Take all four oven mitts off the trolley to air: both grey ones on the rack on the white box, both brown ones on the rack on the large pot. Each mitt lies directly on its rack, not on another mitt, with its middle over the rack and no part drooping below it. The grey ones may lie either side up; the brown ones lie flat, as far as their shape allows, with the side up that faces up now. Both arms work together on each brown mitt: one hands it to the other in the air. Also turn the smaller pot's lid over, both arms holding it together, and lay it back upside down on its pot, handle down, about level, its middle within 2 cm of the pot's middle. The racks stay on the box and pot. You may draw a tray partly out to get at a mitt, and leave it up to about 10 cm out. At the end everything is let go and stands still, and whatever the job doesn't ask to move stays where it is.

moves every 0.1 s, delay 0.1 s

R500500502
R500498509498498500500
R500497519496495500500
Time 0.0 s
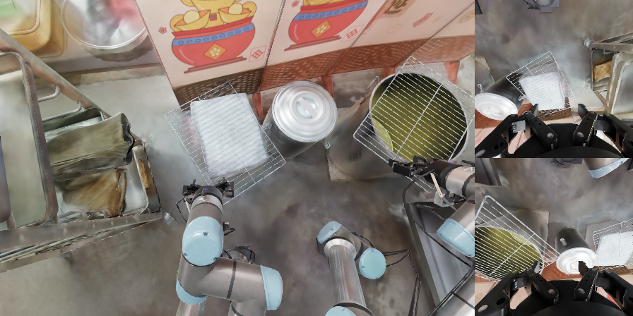C577 R651673287493587548401500486088 L488675267496588548400500491088

R498496533493492500500
R495498548490489499500
R490502564487486498500
R483510580485483497500
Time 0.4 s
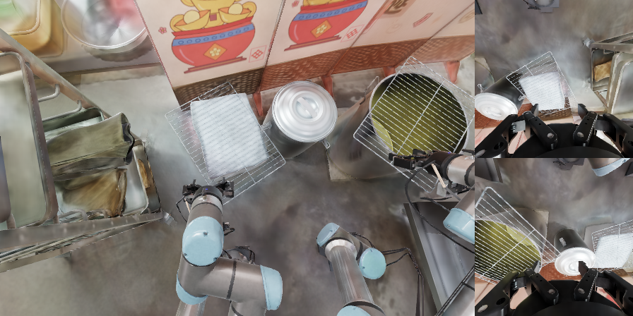C577 R650672295490590542402499479088 L488675267496588548400500491088

R472520594483481496500
R459533605482479495500
R445546612482478493500
R452541587486483494500
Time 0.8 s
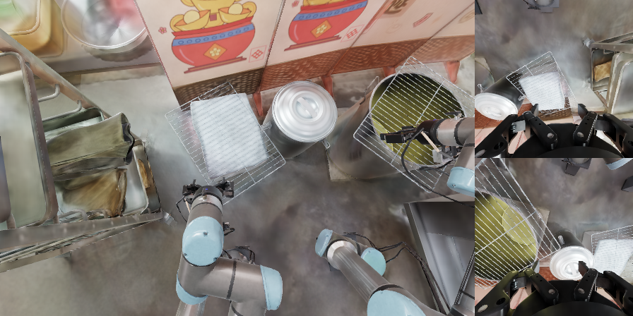C577 R646675314487595529406498466088 L488675267496588548400500491088

R440551587487482493500
R429562584487482492500
R441551565490486494500
R430561566490485492500
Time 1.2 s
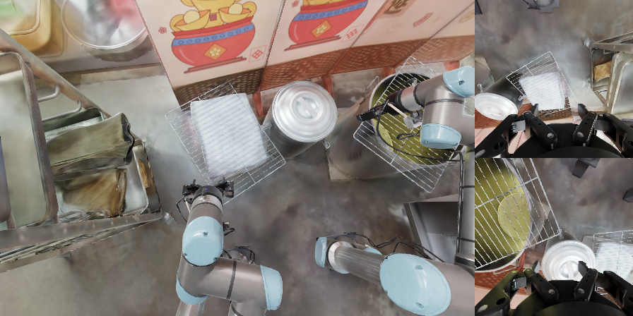C577 R632687336489598516412498452088 L488675267496588548400500491088

R422568562490484492500
R415575558490484491500
R431561544492487493500
R433560536493488493500
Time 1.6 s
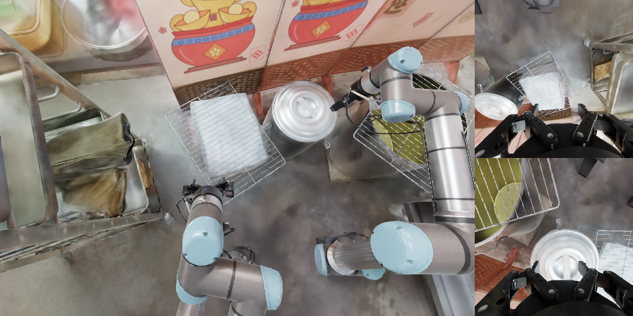C577 R615702352494600506419499441088 L488675267496588548400500491088

R442552527495490494500
R453542520496492495500
R467530514497494497500
R479518509498497498500
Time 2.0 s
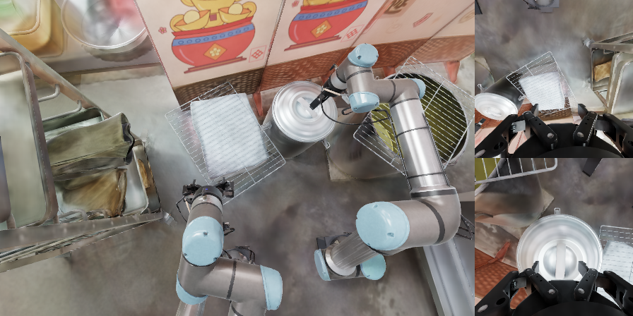C577 R601715359499600501425500434088 L488675267496588548400500491088

R489510505
R494505502
R497503501
R499502500
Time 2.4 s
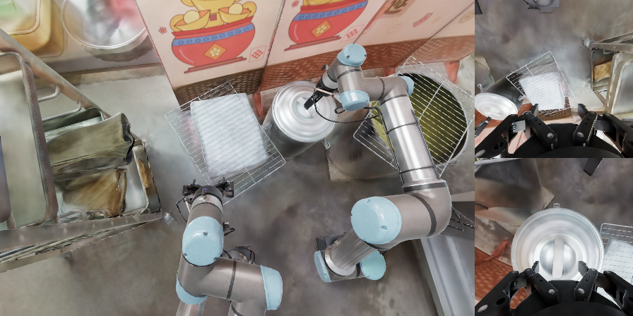C577 R597718361500600500426500433088 L488675267496588548400500491088

R499501500
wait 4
R501501500 L501499500500500498500
R500502500 L503498501501500497500
R500505500501501500489 L507494502502499493500
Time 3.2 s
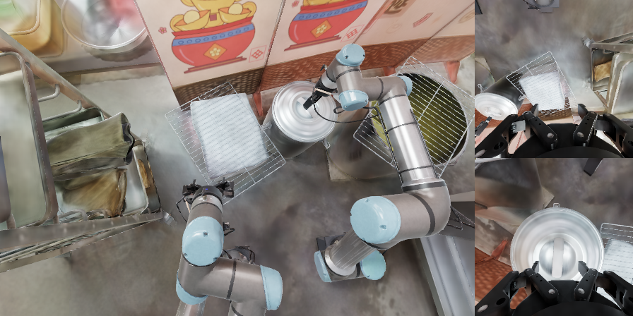C577 R597719361500600499426500433088 L489675267496588548400501491088

R500508500501502500489 L510491503502499489500
R500511500500503500481 L514489504503498485500
R500511500500504500481 L516487504504498483500
R500512500500504500480 L517486505504498481500
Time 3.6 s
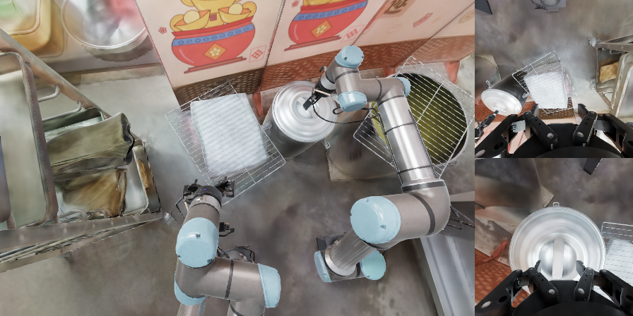C577 R597721361500600500425500434077 L491673267504587549401511490088

R500514500500504500483 L518485505504498481500
R500515500500504500482 L518484505504498481500
R500515500500503500485 L518484505504497480500
R500515500500503500490 L518484505504497480495
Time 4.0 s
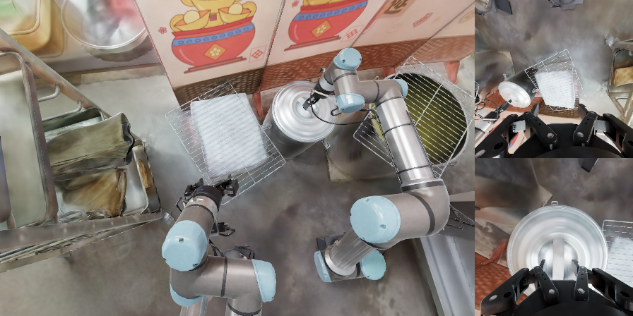C577 R597724361500600500423500437060 L496669268517584552404527489088

R500515500500502500493 L518484505504497480495
R500516499 L518485505504498480494
R500516499 L518486505504498480490
R500515499 L518486505504498480500
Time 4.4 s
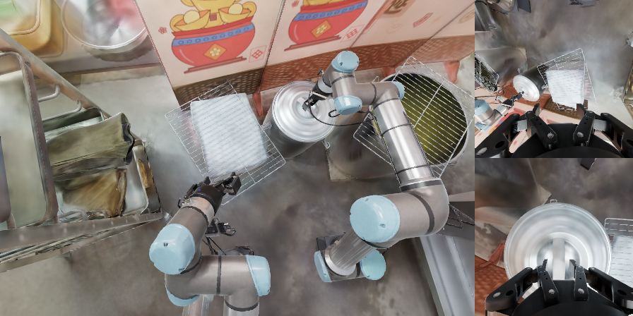C577 R597727361500600500422500438053 L500665269530578556410543488082

R500515500 L518486504504498480500
R500513500 L517485504504498480500
R500512500 L517485504504498481500
R500511500 L517485504504498481500
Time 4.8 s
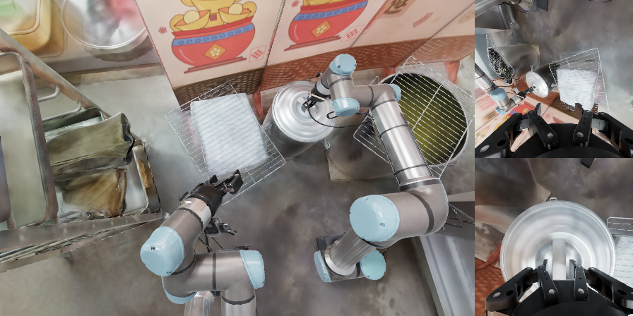C577 R597730360500600500422500438053 L504662270541570559419557489077

R500510500 L518485505504497481500
R500508500 L518486505504497480500
R500506500 L518486505504497480500
R500505500500500500460 L518486504504498480500
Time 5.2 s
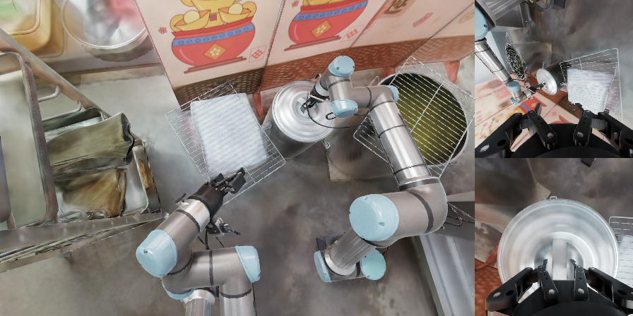C577 R597732361500600500422500438053 L508658271549561562428569489077

R500503500500500500460 L517486504504498480500
R500502500500500500460 L517486504504498480500
L517485504504498480500
R500500500500500500460 L517485504504498480500
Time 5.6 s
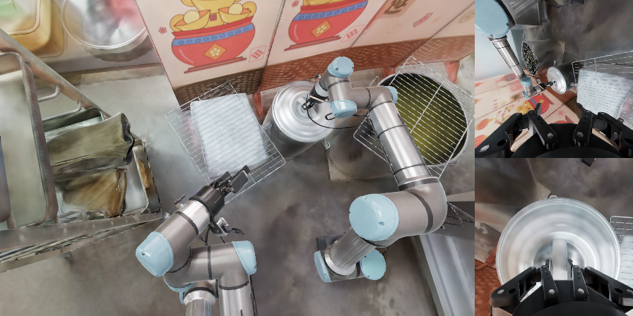C577 R597733360500600500422500438037 L512655272557550565441580490077

R501500500500500500470 L518485504504498480500
R501500500500500500469 L518486504504498480500
R501500500500500500469 L518486504503498480500
R501497500 L518486504503498480495
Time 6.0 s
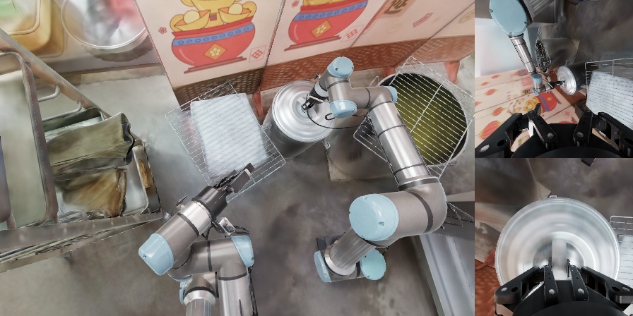C577 R597733360500600500422500438031 L516651273563538567455589492077

R501495500 L517486504503498481495
R501495500 L514489503503499485495
R501490500 L514489503503499485490
R501486500 L514489503503499484500
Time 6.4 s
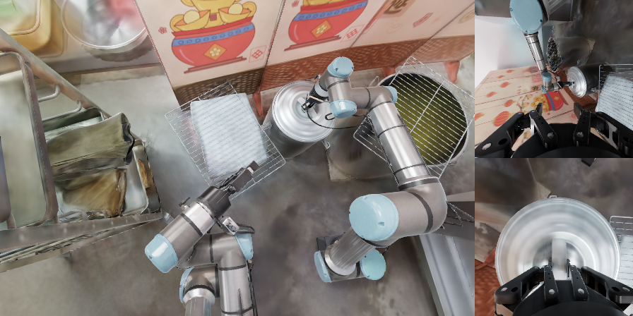C577 R597733360500600500422500438031 L520647274567526569470595494073

R501482501 L515488503503498483500
R501478501 L516487504503498482500
R500475501 L516486504504498481500
R500474501 L516486504504498481500
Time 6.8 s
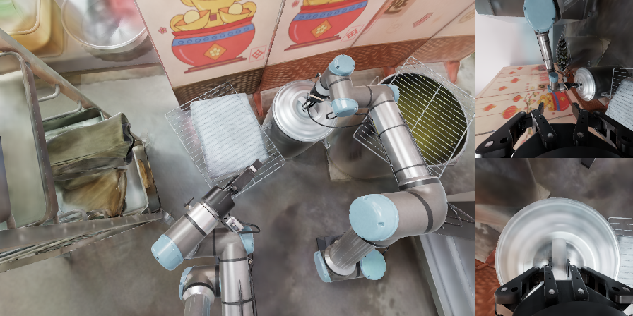C577 R597730360500600499422500438031 L524644275569514571483598497067

R500478501 L513489503503498485500
R500482501 L509493502502499489500
R500485501 L506496501501499493500
R500488501 L504498501500500496500
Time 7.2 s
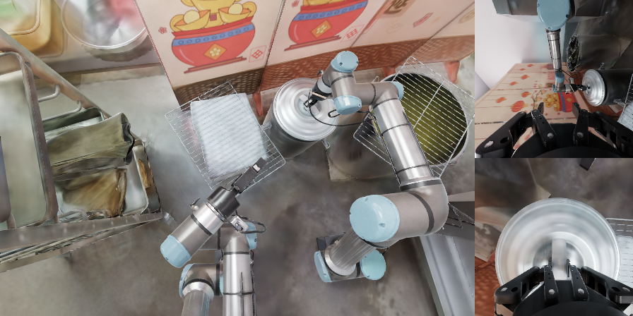C577 R597726360500600499422500438031 L527641276569503572496600499067

R500489500 L503499501
R500489500 L502499501
R501490500 L502500501500500498500
R501490500
